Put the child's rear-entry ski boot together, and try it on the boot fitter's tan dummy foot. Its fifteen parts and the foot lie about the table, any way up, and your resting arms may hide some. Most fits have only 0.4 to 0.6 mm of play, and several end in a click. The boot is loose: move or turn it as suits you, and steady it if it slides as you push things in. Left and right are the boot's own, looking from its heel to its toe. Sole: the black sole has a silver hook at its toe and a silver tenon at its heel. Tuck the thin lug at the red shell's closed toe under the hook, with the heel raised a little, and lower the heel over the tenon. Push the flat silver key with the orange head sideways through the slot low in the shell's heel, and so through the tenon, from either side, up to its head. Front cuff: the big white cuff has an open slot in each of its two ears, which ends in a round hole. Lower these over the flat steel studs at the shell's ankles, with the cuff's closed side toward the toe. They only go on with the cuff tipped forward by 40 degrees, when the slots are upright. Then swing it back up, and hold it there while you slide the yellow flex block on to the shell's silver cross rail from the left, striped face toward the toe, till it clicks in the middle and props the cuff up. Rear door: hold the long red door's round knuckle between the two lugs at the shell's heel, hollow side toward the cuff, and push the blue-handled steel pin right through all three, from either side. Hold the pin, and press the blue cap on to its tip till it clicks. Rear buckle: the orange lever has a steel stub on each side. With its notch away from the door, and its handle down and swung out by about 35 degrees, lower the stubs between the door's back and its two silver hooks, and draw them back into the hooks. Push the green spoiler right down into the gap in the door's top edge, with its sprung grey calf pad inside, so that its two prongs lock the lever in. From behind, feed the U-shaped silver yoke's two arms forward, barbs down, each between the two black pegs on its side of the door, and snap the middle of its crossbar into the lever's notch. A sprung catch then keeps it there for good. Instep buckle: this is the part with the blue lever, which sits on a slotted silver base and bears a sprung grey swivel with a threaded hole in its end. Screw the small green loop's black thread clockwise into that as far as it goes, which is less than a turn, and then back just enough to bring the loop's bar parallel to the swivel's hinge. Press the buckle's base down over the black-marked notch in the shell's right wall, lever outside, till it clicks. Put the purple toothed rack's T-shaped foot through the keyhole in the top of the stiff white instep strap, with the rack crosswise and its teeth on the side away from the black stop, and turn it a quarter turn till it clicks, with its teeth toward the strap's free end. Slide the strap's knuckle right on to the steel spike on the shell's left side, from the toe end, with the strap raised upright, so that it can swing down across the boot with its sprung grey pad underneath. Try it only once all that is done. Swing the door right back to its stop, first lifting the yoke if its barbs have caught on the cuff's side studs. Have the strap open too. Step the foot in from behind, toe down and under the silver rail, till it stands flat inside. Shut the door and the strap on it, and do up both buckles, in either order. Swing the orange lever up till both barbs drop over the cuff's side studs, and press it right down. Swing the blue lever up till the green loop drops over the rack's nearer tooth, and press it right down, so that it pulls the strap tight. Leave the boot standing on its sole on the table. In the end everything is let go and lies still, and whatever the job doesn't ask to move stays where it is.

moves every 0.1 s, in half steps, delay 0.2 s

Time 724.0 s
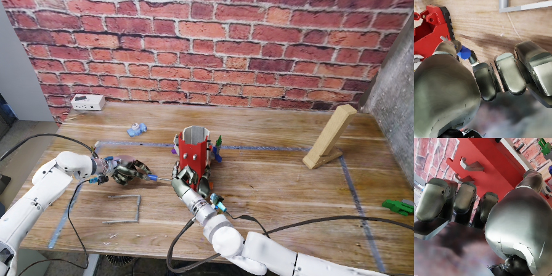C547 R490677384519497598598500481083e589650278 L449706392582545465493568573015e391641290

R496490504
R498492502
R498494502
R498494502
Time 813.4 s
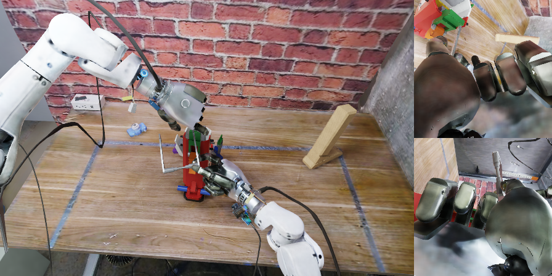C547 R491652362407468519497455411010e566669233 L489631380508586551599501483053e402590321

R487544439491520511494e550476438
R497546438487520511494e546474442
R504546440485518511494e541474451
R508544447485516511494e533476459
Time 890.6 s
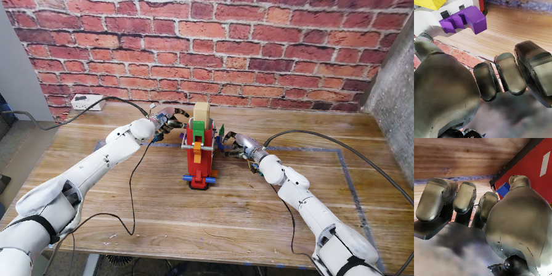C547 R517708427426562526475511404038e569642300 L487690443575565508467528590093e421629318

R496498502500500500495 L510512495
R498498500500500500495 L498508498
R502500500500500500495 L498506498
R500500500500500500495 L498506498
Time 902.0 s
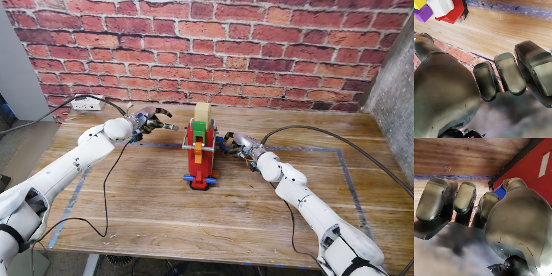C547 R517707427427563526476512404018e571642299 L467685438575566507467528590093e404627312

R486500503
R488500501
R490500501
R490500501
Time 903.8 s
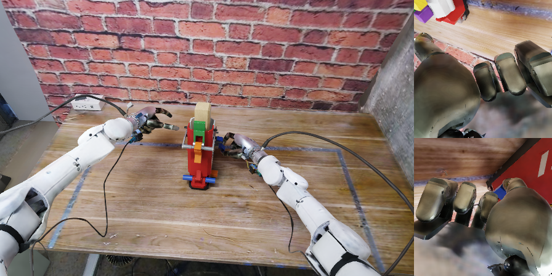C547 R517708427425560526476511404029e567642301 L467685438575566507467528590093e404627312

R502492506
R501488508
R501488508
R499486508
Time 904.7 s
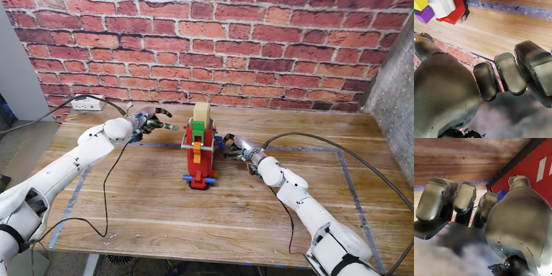C547 R517709426425561525476510403035e567642301 L467685438575566507467528590093e404627312

R499486508
R499486510
R497484510
R501488510
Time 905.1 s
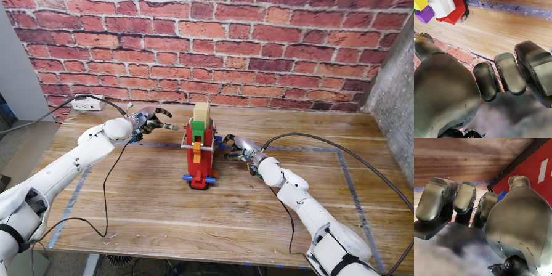C547 R517709426425561525476510403035e567642301 L467685438575566507467528590093e404627312

R497484510
R495482510
R495482510
R497484510
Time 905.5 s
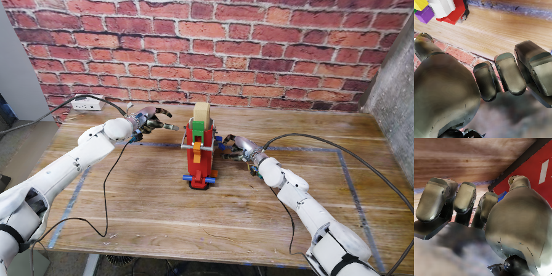C547 R517710426425561525476510403035e567642301 L467685438575566507467528590093e404627312

R497484510
R506476506 L487498491
R514466503 L475494482
R530462500 L466494478
R538462497 L466494476
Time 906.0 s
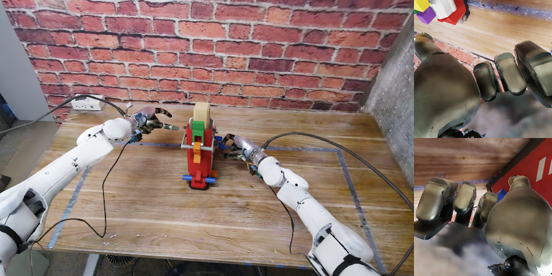C547 R518707426424561525476510403035e572643298 L465684436575566507467528590093e401627310

R546450495 L468494476
R553438490 L466494476
R542450495 L477496486
R540450495 L479496486
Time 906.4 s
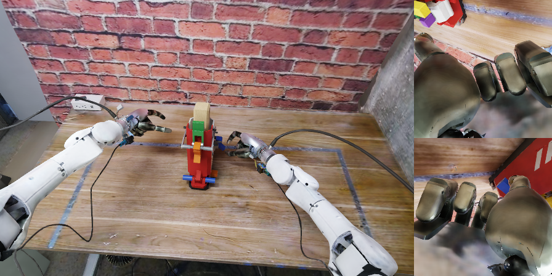C547 R526699423424561525476510403035e581643293 L459682432575566507467528590093e395626306

R539442491 L477494482
R538446497 L477496486
R540448499 L477498488
R534450496 L483496485
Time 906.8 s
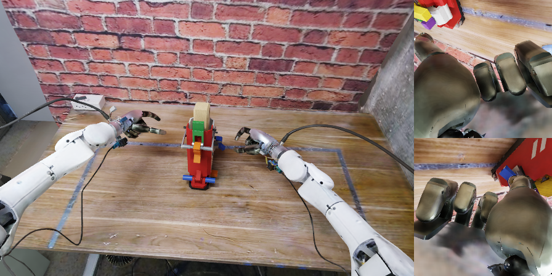C547 R532692421424561525476510403035e590641288 L455681429575566507467528590093e390625303

R536446495 L479496486
R524462502 L487496493
R520468503 L490498495
R516468501 L493496492
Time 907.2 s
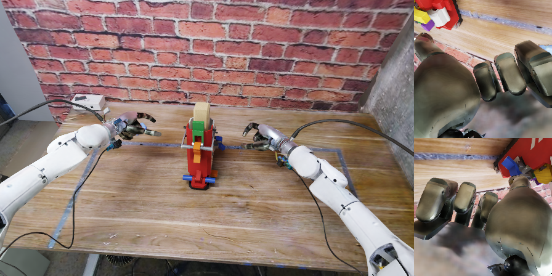C547 R537686419424561525476510403035e595639285 L452681427575566507467528590093e388624300

R518464501 L489498493
R516468503 L492498495
R514474503 L494498494
R514476503 L496498494
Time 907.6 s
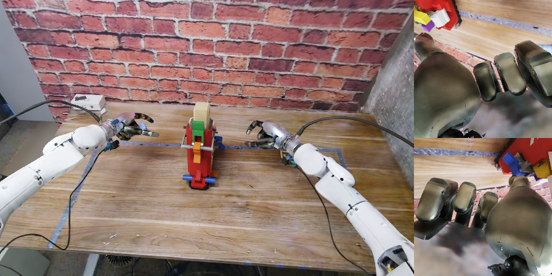C547 R540682418424561525476510403035e597638284 L450680425575566507467528590093e387624299

R512474503 L494498496
R512474505 L494498496
R510476505 L496498496
R506482506
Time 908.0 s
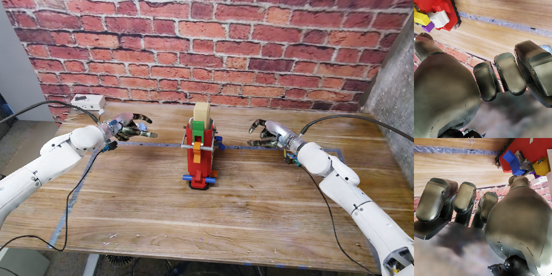C547 R541680417424561525476510403035e599637283 L449680424575566507467528590093e386624298

R504484506
R502486506
R503486508
R503486508
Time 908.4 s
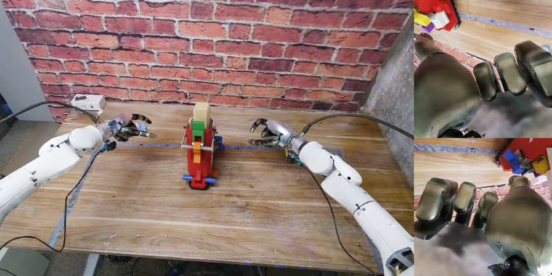C547 R542679417425561525476510403035e599637283 L449680424575566507467528590093e385624298

R503486508
R503486508
R503486508
R500488506
R500492504
R500494504
R500494502
R498496502
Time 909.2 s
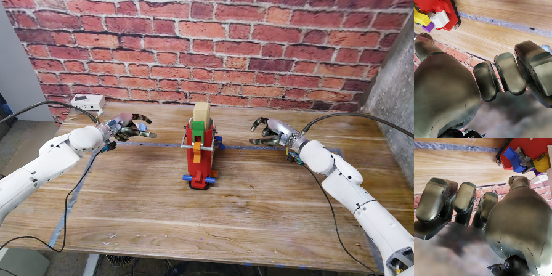C547 R542679418425561525476510404035e599637283 L449680424575566507467528590093e385624298

R498496502
R500496502
R500496502
R498496502
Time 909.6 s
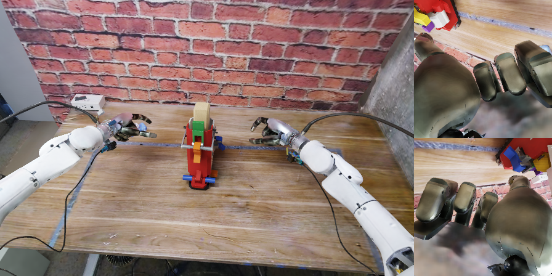C547 R543678418425560526476510404035e599637283 L449680424575566507467528590093e385624298

R498496502
R500496502
hold
hold
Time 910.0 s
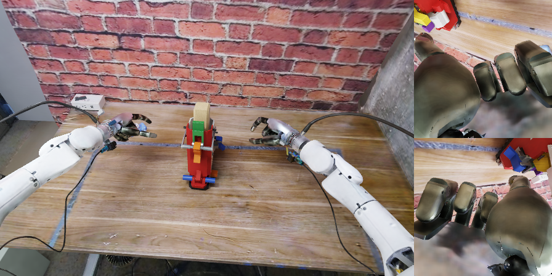C547 R543678418425560526476510404035e599637283 L449680424575566507467528590093e385624298

hold
hold
hold
hold
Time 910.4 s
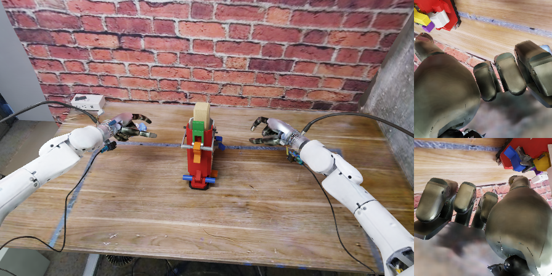C547 R543678418425560526475510404035e599637283 L449680424575566507467528590093e385624298

done
